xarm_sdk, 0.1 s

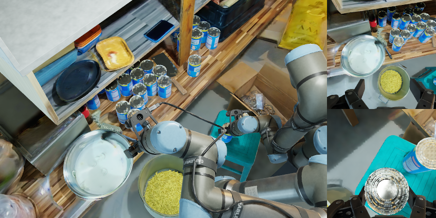R 353 -150 -94, 32 -19 -93, -51 -86 0, 74. L 375 364 412, 47 0 -88, 1 -100 0, 88. Camera 26 530 1263, 41 -30 -86, -60 -80 0
right.set_servo_cartesian([352.7, -149.6, -94.4, -179.9, -21.9, -30.4])
right.set_gripper_position(720)
left.set_servo_cartesian([374.9, 363.8, 411.9, 179.8, -27.9, 0.6])
left.set_gripper_position(850)

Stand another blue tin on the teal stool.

right.set_servo_cartesian([350.3, -152.6, -95.6, -180.0, -21.8, -30.5])
right.set_gripper_position(335)
